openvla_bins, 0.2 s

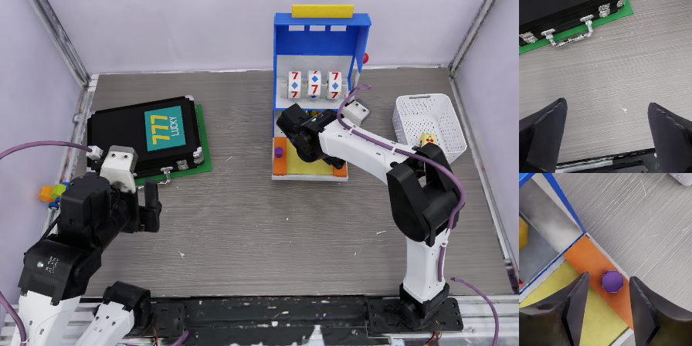R 202 -60 1009, 61 -19 77, 68 63 -38, 38. L -238 56 801, 13 -43 89, 99 11 -9, 77. Camera 970, -2 -49 -87

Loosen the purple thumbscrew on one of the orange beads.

128 128 128 128 128 128 108 128 128 128 128 128 128 226
